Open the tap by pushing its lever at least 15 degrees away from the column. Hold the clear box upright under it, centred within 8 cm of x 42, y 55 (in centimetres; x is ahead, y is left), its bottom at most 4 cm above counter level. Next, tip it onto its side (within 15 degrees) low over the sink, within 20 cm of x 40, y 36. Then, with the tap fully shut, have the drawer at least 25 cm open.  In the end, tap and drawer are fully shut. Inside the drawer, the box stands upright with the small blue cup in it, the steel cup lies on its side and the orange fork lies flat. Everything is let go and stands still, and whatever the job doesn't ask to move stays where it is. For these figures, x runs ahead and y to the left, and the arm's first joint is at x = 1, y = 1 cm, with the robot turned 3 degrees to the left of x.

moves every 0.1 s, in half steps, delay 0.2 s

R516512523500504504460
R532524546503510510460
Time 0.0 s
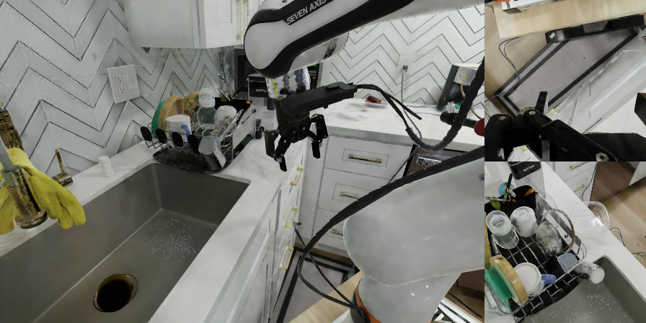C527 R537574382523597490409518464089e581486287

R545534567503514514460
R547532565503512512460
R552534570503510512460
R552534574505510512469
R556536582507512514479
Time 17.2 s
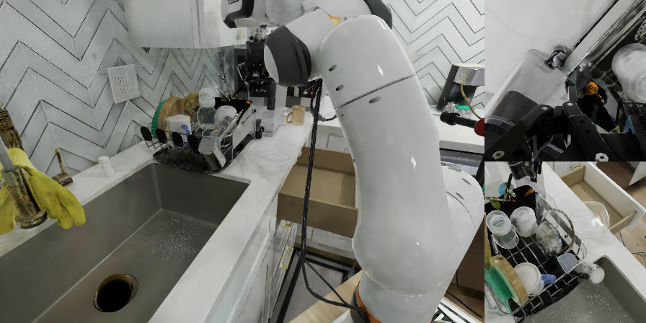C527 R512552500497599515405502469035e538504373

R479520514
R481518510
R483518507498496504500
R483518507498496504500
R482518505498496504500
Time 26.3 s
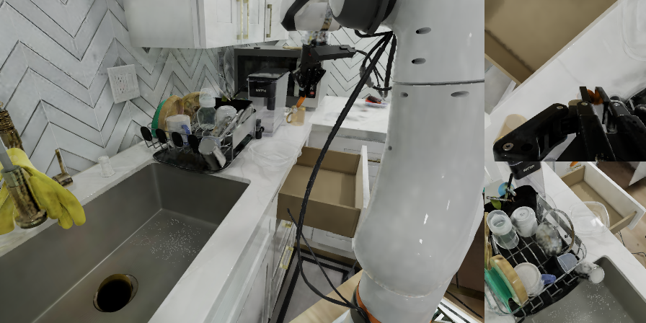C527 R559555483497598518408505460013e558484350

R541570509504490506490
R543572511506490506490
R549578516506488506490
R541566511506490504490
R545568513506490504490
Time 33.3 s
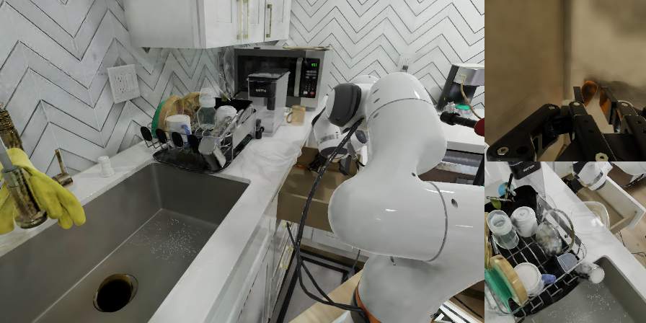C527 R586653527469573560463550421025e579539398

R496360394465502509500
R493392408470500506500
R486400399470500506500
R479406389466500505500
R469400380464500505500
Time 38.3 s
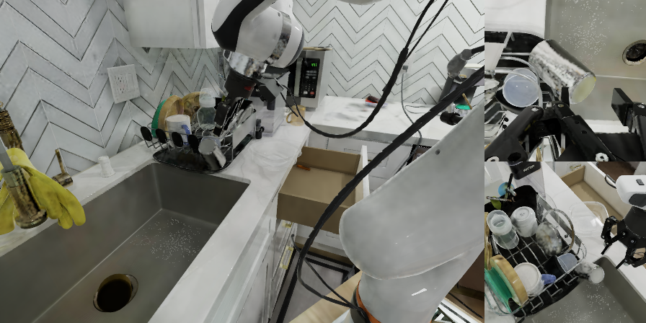C527 R484564418461592509470497405049e566478309

R400484500506500504500
R412486505504500504500
R404490505504500506500
R398492508504500506500
R386494507505500508500
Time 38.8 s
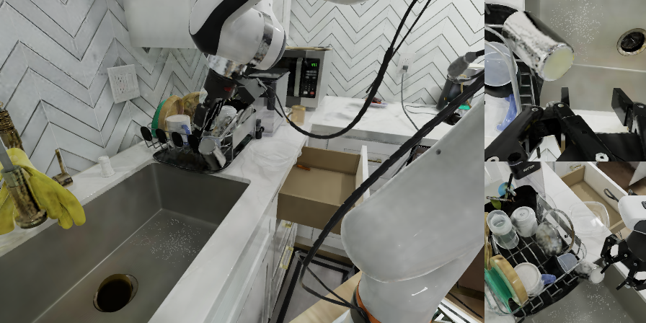C527 R472563413460591511471498404049e564478310

R400494510505500508500
R396496510503500508500
R392496510503500510500
R380498509503500510500
R392498510503500510500
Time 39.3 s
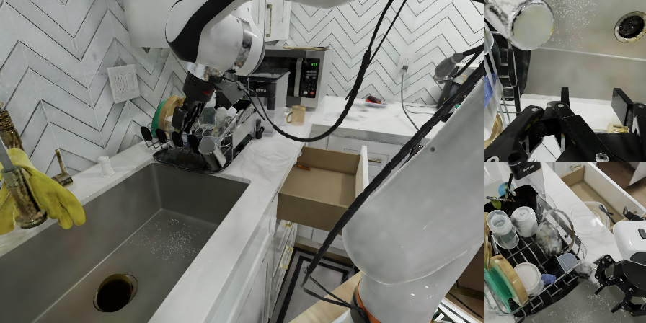C527 R458564410458590512471499404049e561478314

R388498511503500510500
R386498511505500510500
R378500509505500510500
R392500510505500508500
R391500512505498508500
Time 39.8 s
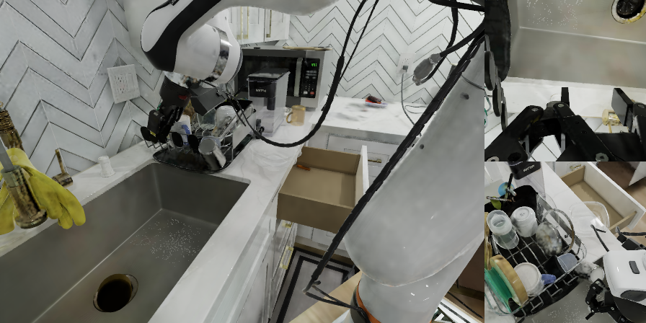C527 R443565408453588512472498404049e556478320

R387500513505498510500
R377500511505498510500
R393500512505500510500
R388502511505500510500
R384500511505498510500
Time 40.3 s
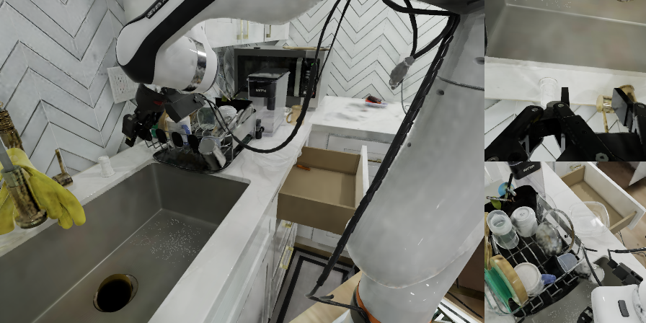C527 R428566406450585513472498404049e550480328

R374500508505498512500
R388498509505498510500
R384500509503498512500
R382500509503500512500
R376500507505500514500
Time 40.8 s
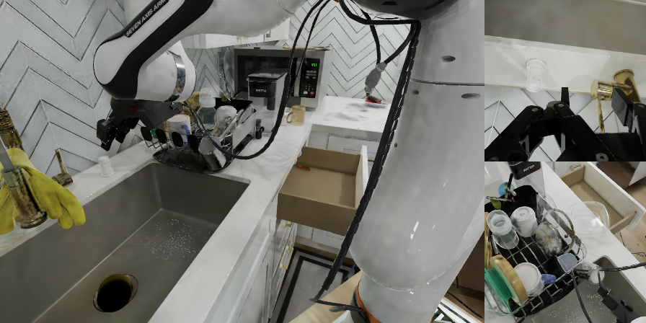C527 R413568404447583514473499404049e543483336

R388500509505500512500
R396502510503498510500
R407500513503500510500
R415496517503500510500
R423496516505500510500
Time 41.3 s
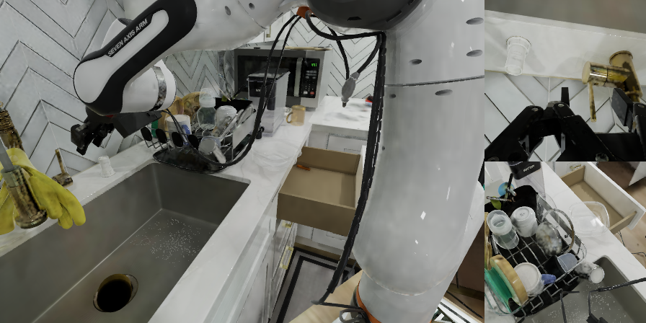C527 R398570402443581514474499403049e536487343

R431496515505500508500
R439496515505500508500
R443496514503500508500
R447496514503500508500
R449496516502500506500
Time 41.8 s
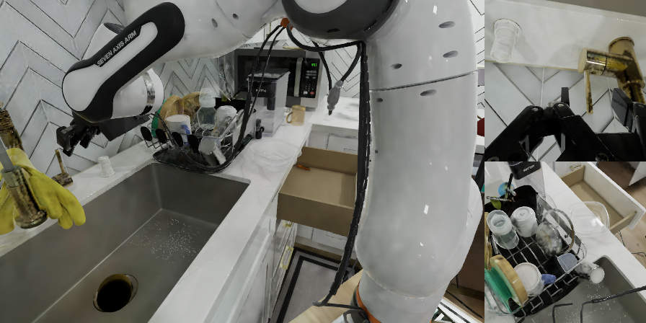C527 R390570401441579515474499403049e531490346

R451496516504502506500
R455496515504502506500
R461496515504502506500
R467494515502500506500
R471494516502500506500
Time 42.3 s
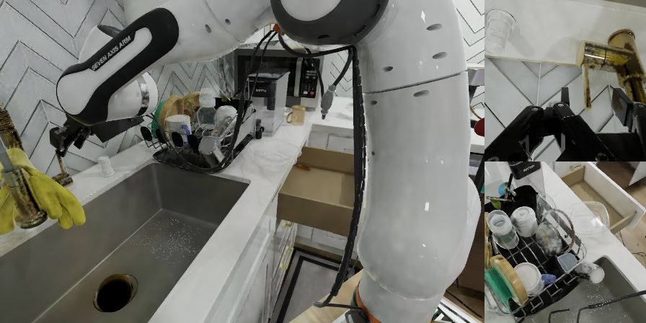C527 R387571401440579515474499403049e529492347

R473494516
R473494516
R477496514
R483498509
R488498503
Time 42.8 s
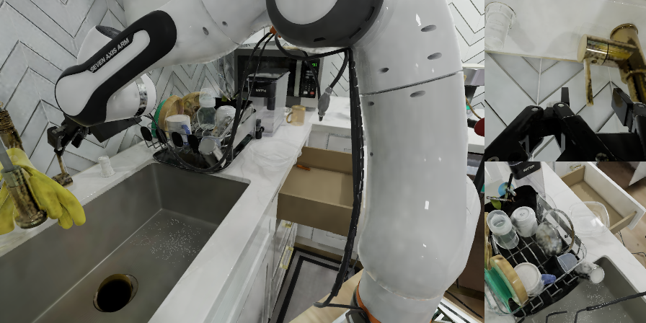C527 R384570402439578515474499403049e528493348

R494498498
hold
R504498498
R506498500
R506500502
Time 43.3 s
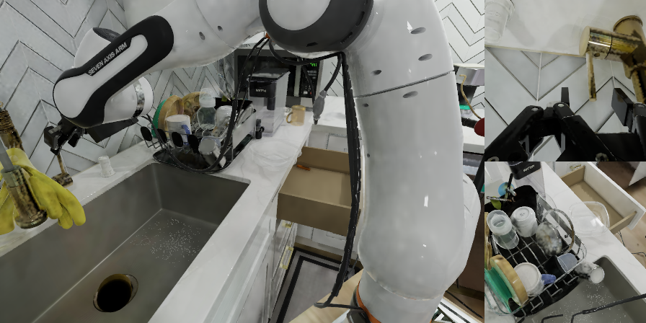C527 R382570403438577515474499403049e526495350

R506500502
R506500500
R506500498
R506500498
R506500498
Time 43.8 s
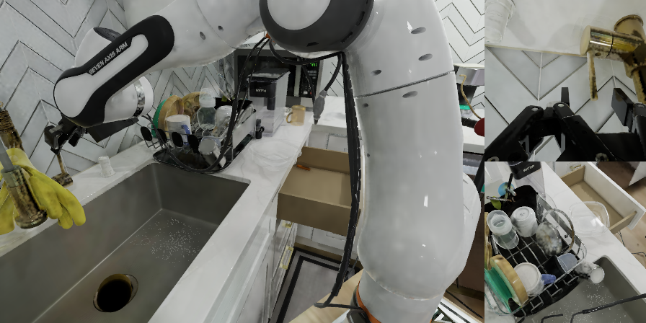C527 R382570403438577515474499403049e526494350

R506500498
R506500498
R506500498
R506502498
R506500498
R504500498
R504498500
hold
R485522507
R465544513
R447566518
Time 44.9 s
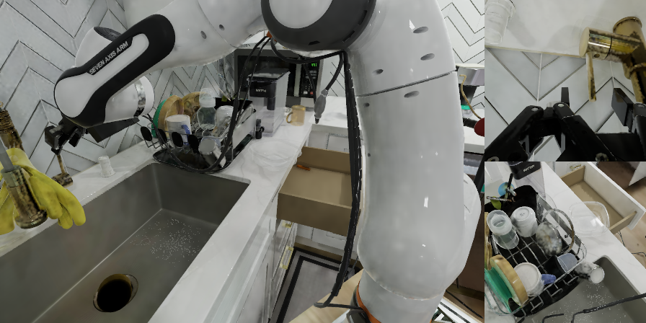C527 R383570403438577516474499403049e526495350

R432574523
R429562521
R439540519
R451520514
R466512525493502509500
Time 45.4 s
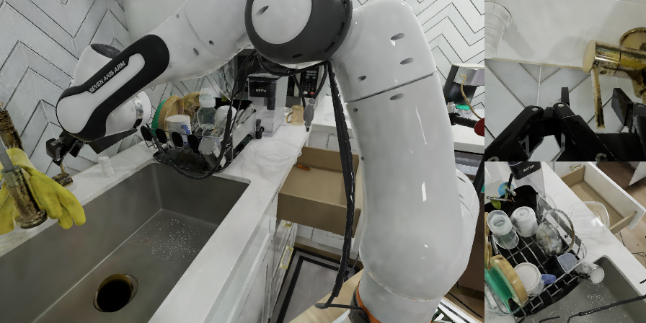C527 R379579404440578515475499403049e522499353

R477512534487502509500
R483516539481502511500
R483516533483500511500
R482516529483498509500
R482514527485498509500
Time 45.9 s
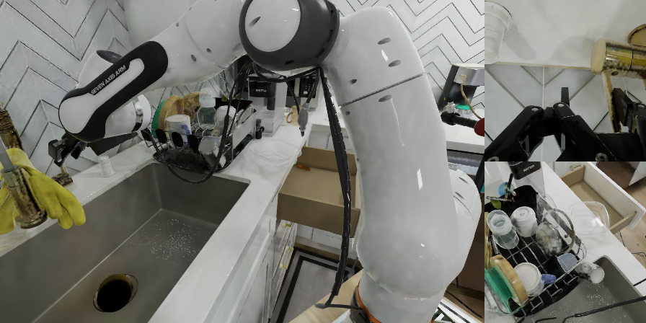C527 R378581408438577512474494404049e521502357

R482514527485498509500
R484514531485498509500
R484514533485500509500
R485512535485500509500
R484510531488500507500
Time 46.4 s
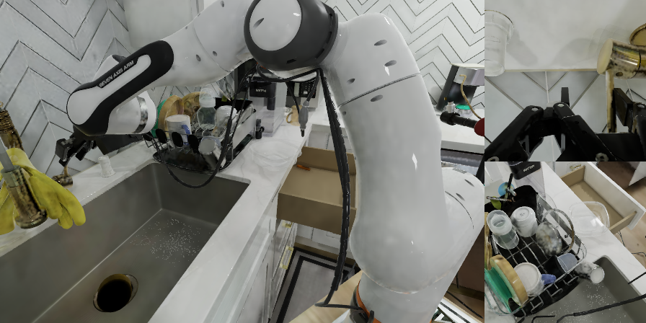C527 R378583410435576506474486405049e522504362

R484508527490498507500
R482504523494498504500
R484504521494498504500
R484504521496498504500
R483504519
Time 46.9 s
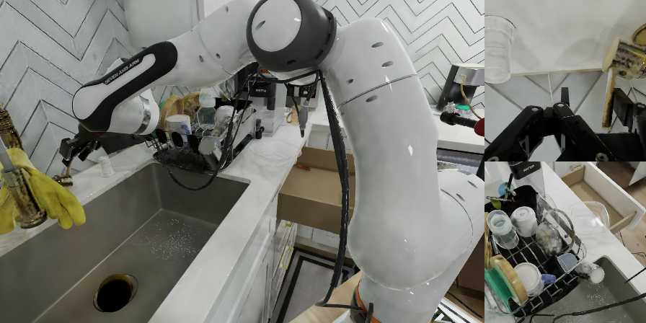C527 R379584412434575503474481405049e523506365

R485504519
R487506517
R491506517
R495506514
R497506514
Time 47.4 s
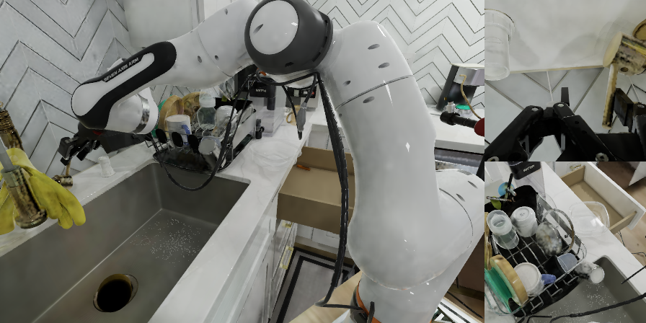C527 R377584413433574501476479405050e523507366

R499506512
R501506512
R501506512
R501506512
R514478501
R527452490
R555434484505506492500
R582422474509510481500
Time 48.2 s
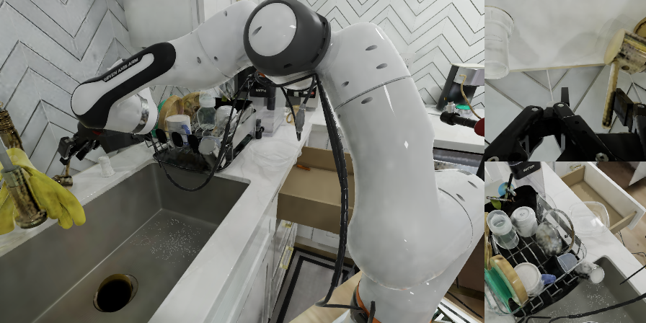C527 R376584413432573501476479405049e523507365

R606430464512516471500
R623442462513522465500
R624456466517524463500
R626464470517524463500
R626468474517526463500
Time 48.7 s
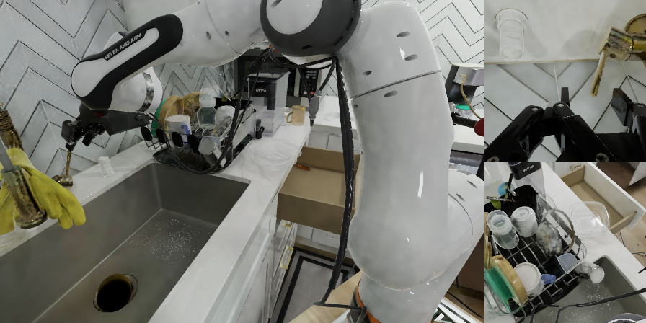C527 R386572412439579508470486406049e528497357

R621470479517526467500
R621468481517526467500
R623466481518524469500
R619466481518522469500
R619468483516520471500
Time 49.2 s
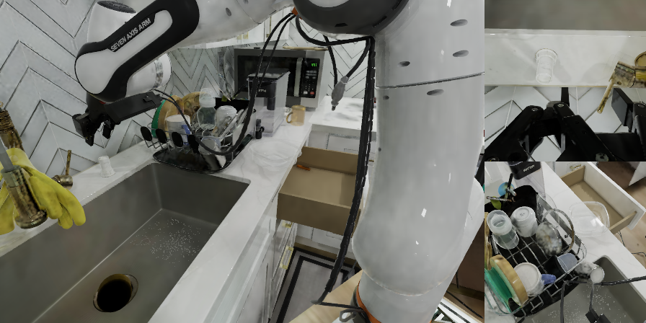C527 R404567410458588521458502409049e536488344

R621470485514518473500
R619472489514516475500
R622478493512512477495
R624480495510510479495
R626484496508508479500
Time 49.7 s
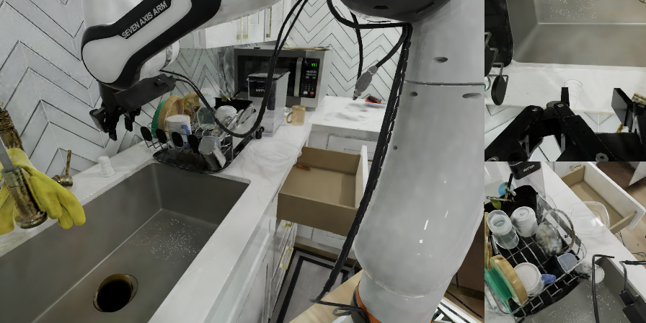C527 R422562409476592530453516413049e543483336

R598486495507504483500
R598490498505500486500
R602492500503498486500
R615496503501496486500
R598494500499498488500
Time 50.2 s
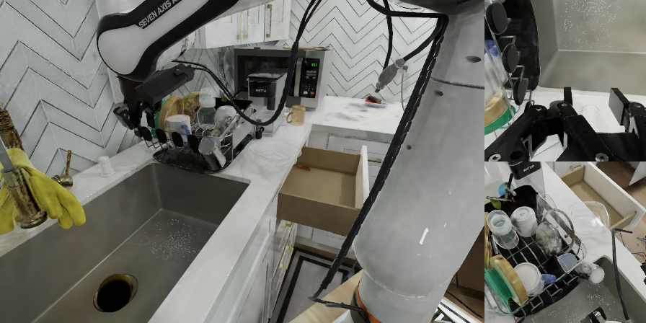C527 R438560410487594532453523415044e549480329

R600494496497496490500
R602494494497496490500
R612496495495494488500
R596496495497496490500
R598496495497496490500
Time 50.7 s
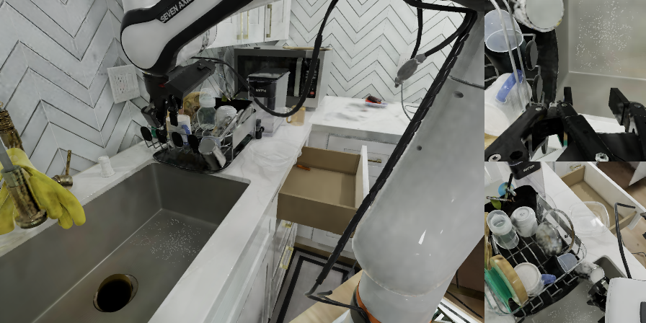C527 R454560413494595531459526413044e555479325

R600496494495494490500
R610498496495494490500
R594496495495496492500
R594502497497496492500
R596506497497496492500
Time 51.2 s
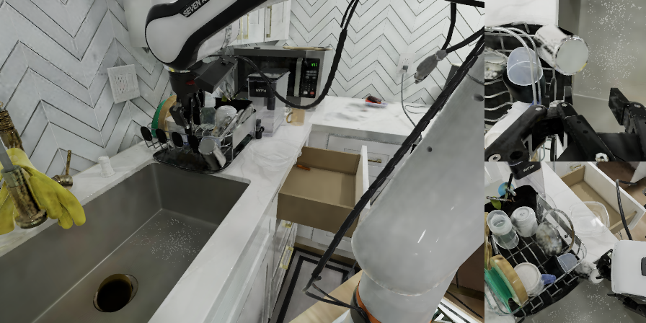C527 R470561416500596528465526410044e560478320

R604512500497494492500
R586508497498496494500
R588512501498496496500
R589518503500496496500
R597524507500494496500
